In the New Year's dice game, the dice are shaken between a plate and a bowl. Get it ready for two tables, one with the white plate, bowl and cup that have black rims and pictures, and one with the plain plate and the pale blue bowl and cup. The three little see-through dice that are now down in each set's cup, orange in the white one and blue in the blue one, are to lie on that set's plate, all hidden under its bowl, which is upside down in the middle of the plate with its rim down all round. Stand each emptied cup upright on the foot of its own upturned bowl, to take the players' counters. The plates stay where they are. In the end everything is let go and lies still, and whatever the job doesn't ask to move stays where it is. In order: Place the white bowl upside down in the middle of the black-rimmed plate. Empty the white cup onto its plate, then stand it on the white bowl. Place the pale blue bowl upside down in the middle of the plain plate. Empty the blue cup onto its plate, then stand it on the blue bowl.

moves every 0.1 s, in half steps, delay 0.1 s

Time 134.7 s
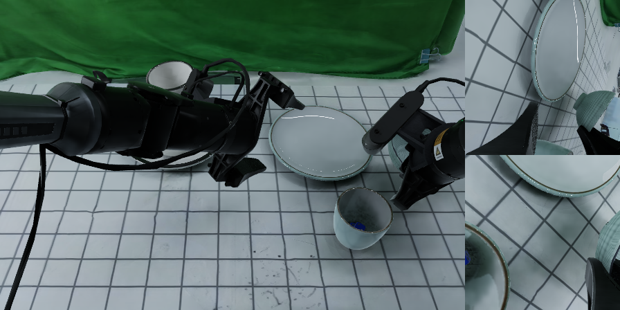C548 R564609344504586551569461560007 L516598354569558544545418537098

R439450504542496542494 L527476498475520464500
R439448502538492543494 L525476497475520464500
R443444503535494546494 L523474498475520464500
R447440501532492550494 L521474498473520463500
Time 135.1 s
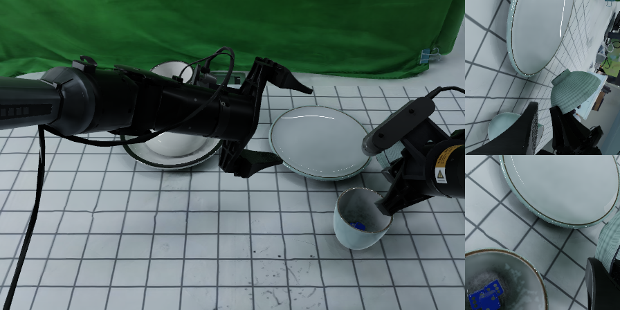C548 R556607343488575565577466554007 L520593354583547529532416544098

R450438498528488551494 L517472500473520463500
R450436494526484550494 L514474503474520465500
R450434492524484551494 L511476506476520466500
R453432488523482547494 L526488505483512479500
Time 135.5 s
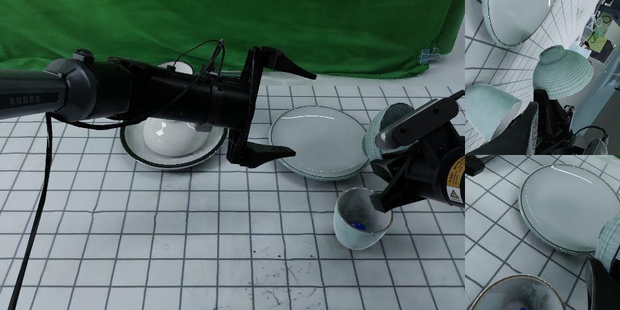C548 R550602342469562572583482552007 L523588354593533514520418554098

R459434488521484543494 L538500504490506487500
R466438490516484537494 L543508505495502493500
R468440489515484533494 L536508499
R472444489513486529494 L522508500
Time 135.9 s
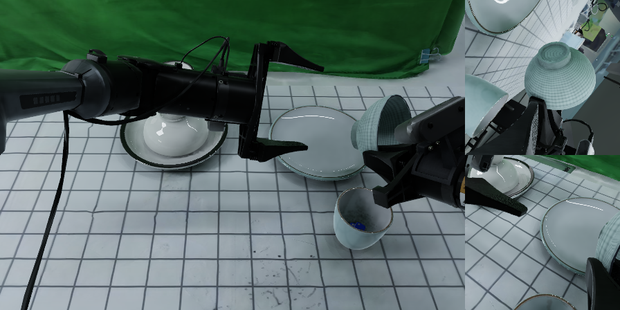C548 R546596341453549573583497556007 L527587355596526510516420558098

R473450487512486525494 L510506503
R476456488511488522494 L507506506
R481464490510490515494 L507506506
R481466490510490515494 L507506506
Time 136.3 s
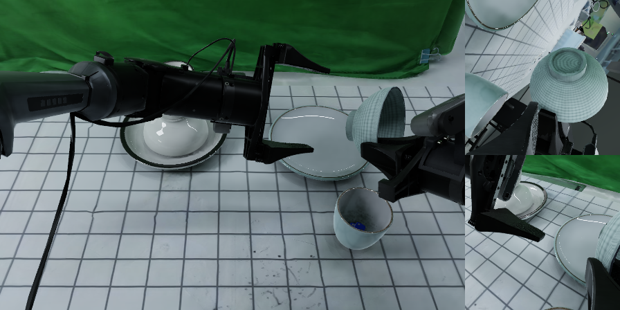C548 R543592340444540573581505559007 L528588355596526509516420558098

R483466489508490516494 L506506504
R480464488507490519494 L504504500
R483470489508490514494
R486476491508492510494
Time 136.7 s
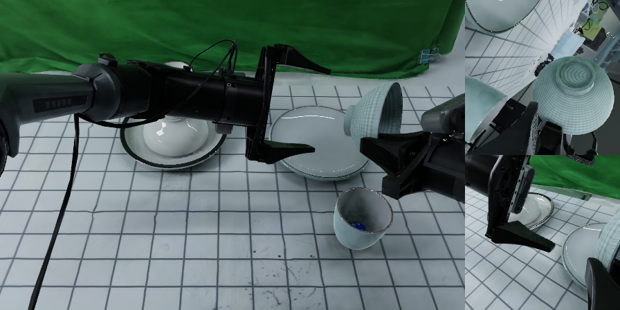C548 R542589340440535572579510561007 L529588355596526510516420558098

R488480492507494506494
R489482494506494504494
R490482495505496502494
R490482495506496504494
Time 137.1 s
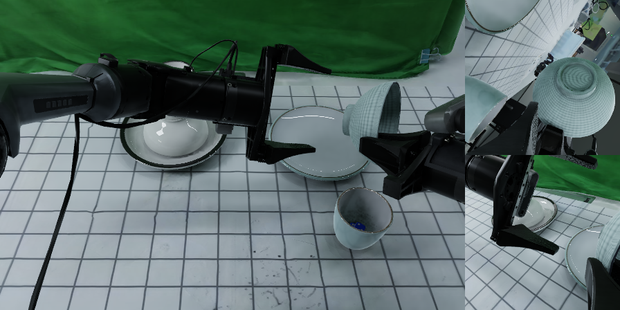C548 R542589339439533571578512561007 L529588355596526510516420558098

R490482495505496502494
R492484497505496502494
R495490498
R495492498
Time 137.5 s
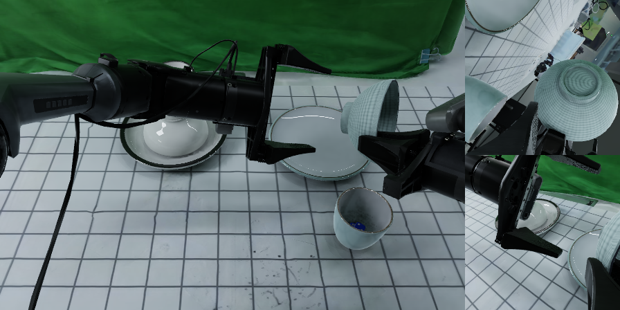C548 R541588339437532571577512563007 L529588355596526510516420558098

R497494499
hold
hold
hold
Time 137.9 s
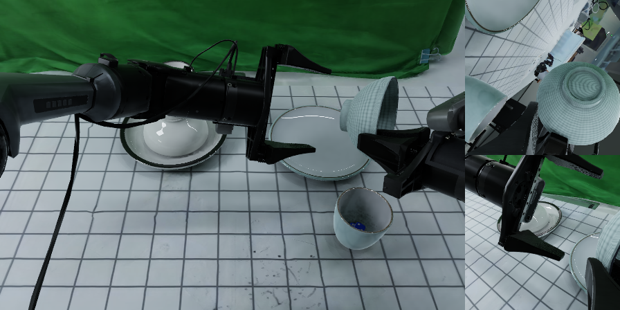C548 R541587339437531571577512563007 L529588355596526510516420558098

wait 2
L515508505495504498461
L530516510489506494461
L539520511486506491476
L539520502484508491494
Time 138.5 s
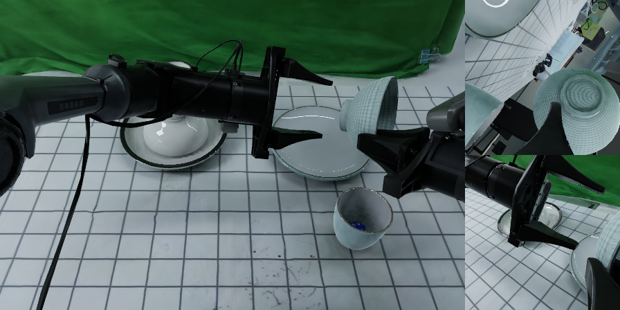C548 R540587339437531571576512563007 L532590357597525509515421560062

L526510496489506494500
L525500492494506496500
L523496493
L526494494
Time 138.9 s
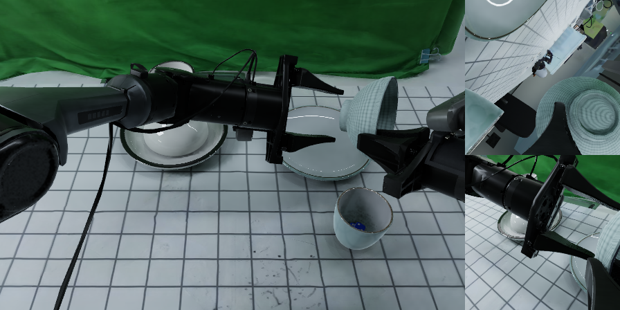C548 R540587339437531571576512563007 L537593358597523506514424563059

L517498493
L514500497
L514502499
L515502501
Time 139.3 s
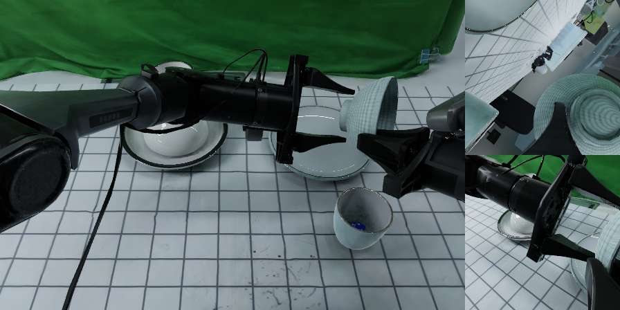C548 R540587339437531571576512563007 L540592357598521504514424563059

L516504498
L513504499
L508502499
hold
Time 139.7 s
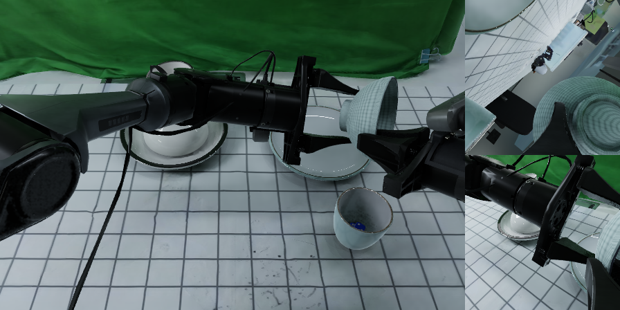C548 R540587339437531571576512563007 L542593357598521504514424564059

hold
hold
hold
hold
L500502500500500500460
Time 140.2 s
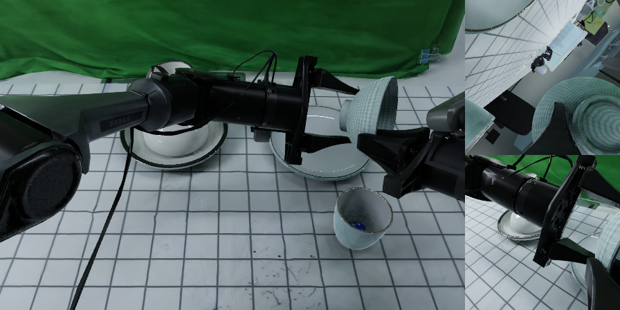C548 R540587339437531571576512563007 L543593357598521504514424564059

L500502500500500500460
L502500495500502500460
L500500496500502500460
L500500496500502500460
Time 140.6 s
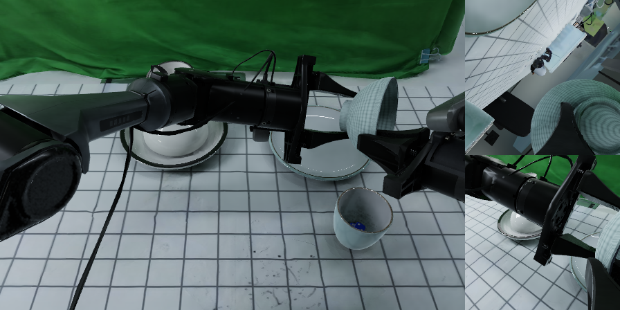C548 R541587339437531571576511563007 L542593358598522505514424564049

L500500496
L500500496
L500500496
L500500496
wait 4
R500500500500500500526
R500500500500500500526
R500500500500500500518
L500494504
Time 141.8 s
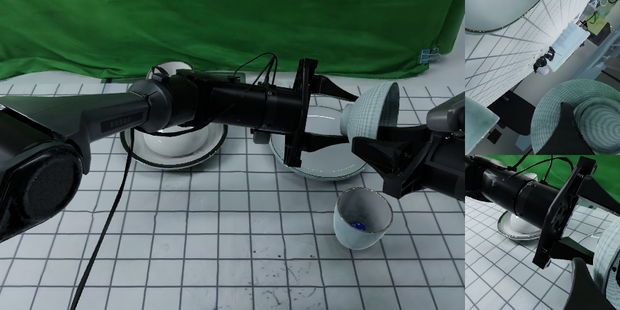C548 R540587339437531571576511563030 L543594356597522503515425564049

L497492508
L497494508
L497494508
R518494480 L498494507
R538486459 L498494507
R542502443498496494540 L498494507
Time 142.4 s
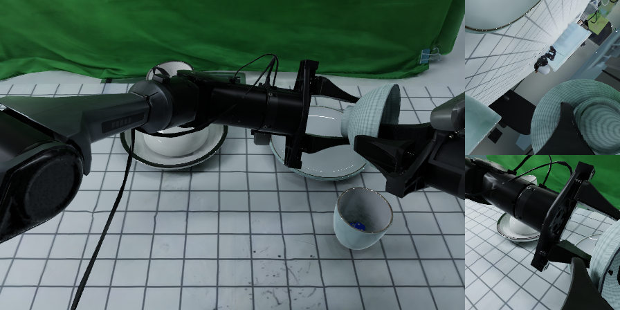C548 R542585338437530572577510563031 L543594356597523503516425564049

R536522432493492488540 L498494505
R520554434490484480540 L500496504
R508574439490478474533 L501496502
R500562457492482479520
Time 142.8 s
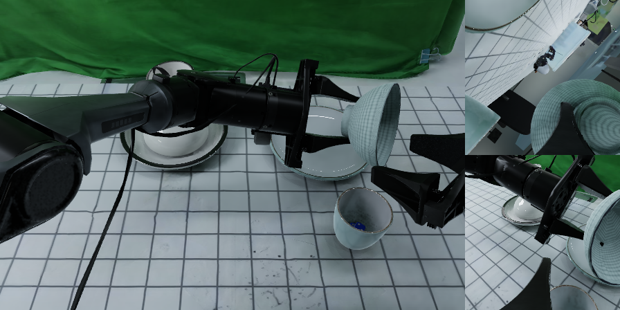C548 R548587329435534568574505567085 L543594356597522503515425564049

R501558465493484483507 L491490510510500505490
R502558467492486484500 L484484519520502512490
R502548473492490490500 L473476525529504519490
R501534480492494495500 L464472529535504525490
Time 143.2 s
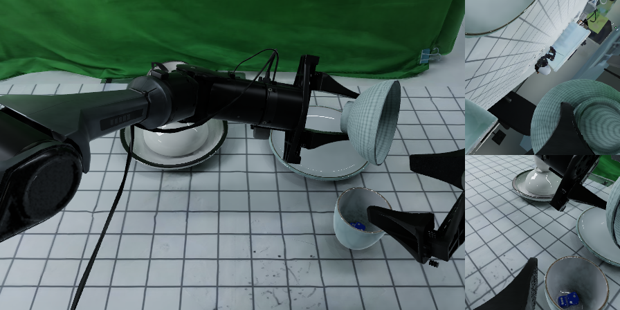C548 R548593324433541562567497574098 L542593358597524503518422560049

R502524489493498498500 L457468532539504528490
R501520491494500500500 L455464533541504529490
R501518491492500501500 L453466533541504529490
R501518491492500501500 L450466532539504530490
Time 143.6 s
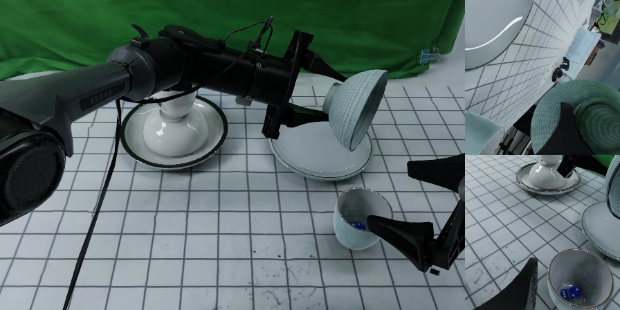C548 R548595323433543560566496575098 L536588363593536506531414541049

R502514493494500500500 L447470534538502530490
R500510496 L441474536538502530490
R501504497 L435476538536502533490
L430476540536502533490
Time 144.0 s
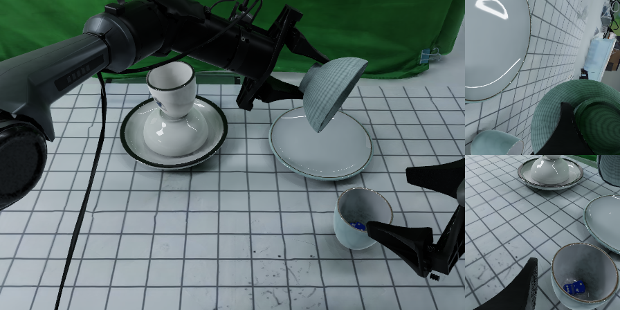C548 R548597323433544559565498576098 L528584369587549512545414522049

L426476542535500536490
L424476542535498536490
L423476545535498536490
L429478543532496533490
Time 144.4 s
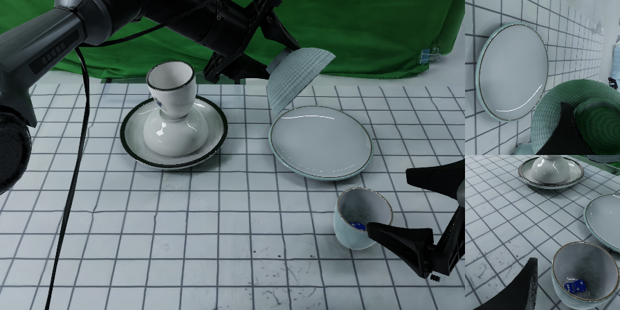C548 R548597322433544559565498576098 L517581375577561520561421505049

L446482532525496525490
L454484526521498522490
L460484524521498520490
L462482523520498518490
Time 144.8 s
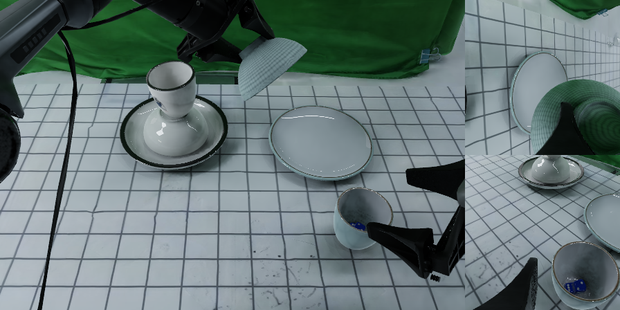C548 R548597322433545559565499576098 L508579381568567528571430496049

L467486521517498517490
L470486518513498512490
L474486516513498510490
L478488515513498510490
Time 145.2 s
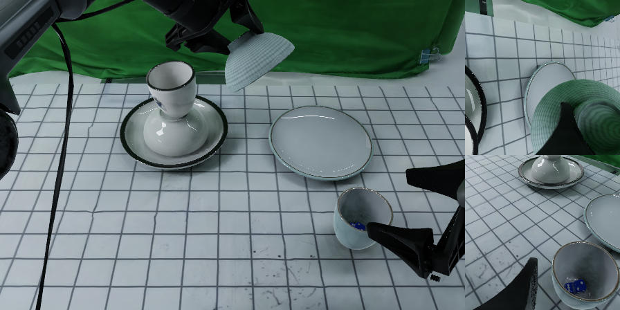C548 R548597322433545559565499576098 L504578383564570533576435491049

L478488515513498510490
L478488515513498510490
L478486515513498510490
L482486514509498507490
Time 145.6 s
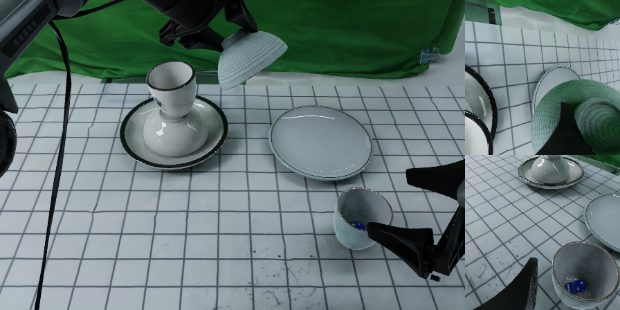C548 R548597322433545559565499576098 L502578384561571535578439489049

L487488510507498506490
L490492508506498504490
L492498507
L492500507
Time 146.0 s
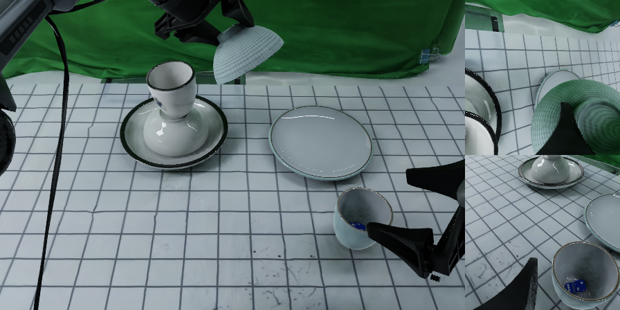C548 R548597322433545559565499576098 L501576385560571536579440487049

L492500507
L494500507
L496498506
L498498505
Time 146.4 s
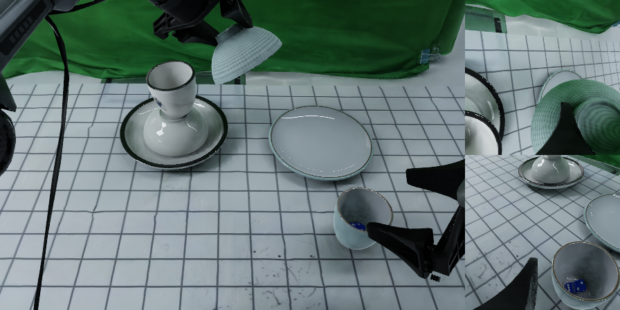C548 R548597322433545559565499576098 L500576385559572537580442487049

L500498504
hold
hold
hold
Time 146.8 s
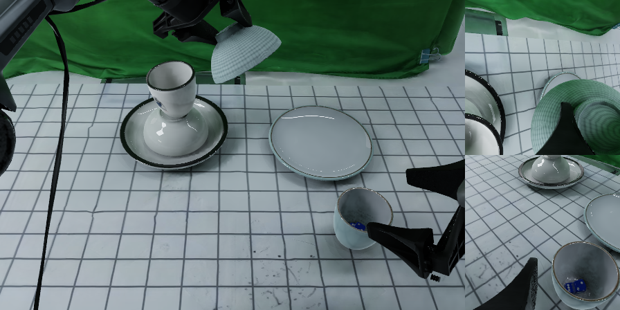C548 R548597322433545559565499576098 L500576386558572538580442487049

hold
R490524508
R483546517
R478556521
R478558519
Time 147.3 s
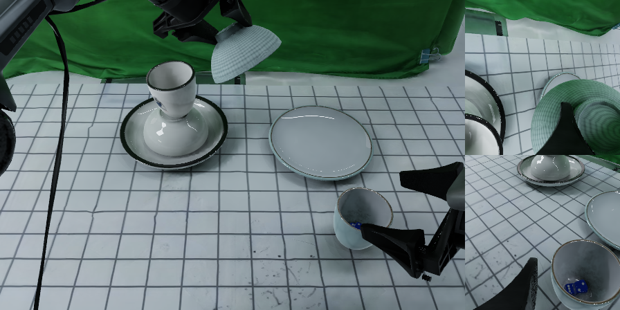C548 R547601324433545559565499576098 L500576386559572538580442487049

R481550516
R482544514
R481536512
R479532512
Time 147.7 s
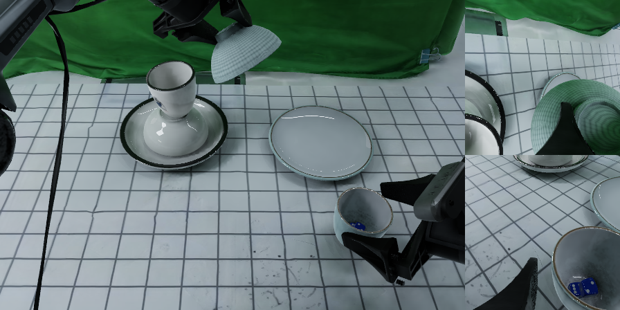C548 R544610326433547558566499576098 L500576386558572538580442487049

R485518510
R490506508504500505500
R494496507504500505460
R494494507506500504460
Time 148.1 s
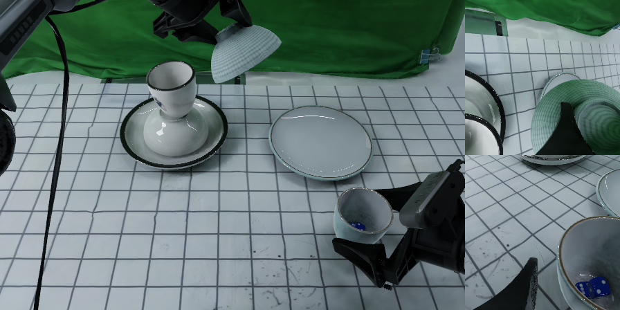C548 R542614327433547558566500575091 L500576386558572538580442487049

R495494504505500502460
R495494504503498503460
R495496504503498501460
R496496501503500501460
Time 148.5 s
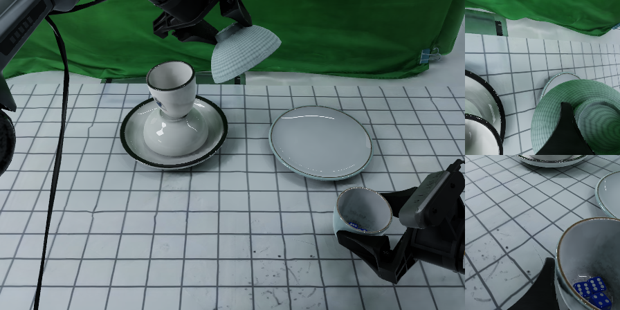C548 R542614327433546559566499575073 L500576386558572538580442487049

R495474504504500499490
R497450508505500496490
R494444524511500483490
R491448538516498470490
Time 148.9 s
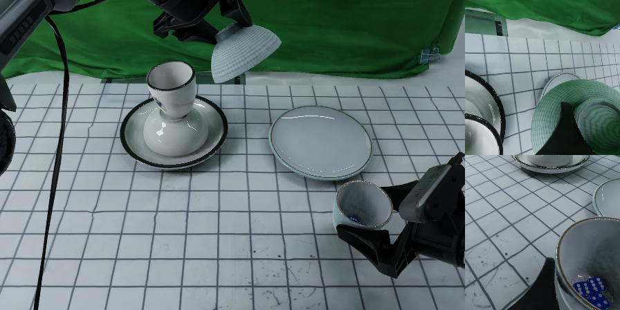C548 R542610329434545560566497575073 L500576386558572538580442487049

R491464549519498460490
R495470553520500458490
R496474555521502455490
R496476557521502455490
